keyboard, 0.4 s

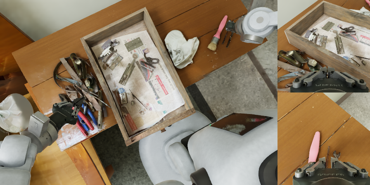R 409 880 437, 12 92 38, 95 0 -30, 12. L -201 759 109, 37 71 60, 85 0 -53, 4. Camera 906, 0 99 17, 100 0 0

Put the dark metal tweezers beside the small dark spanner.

R> a1 r49 s4
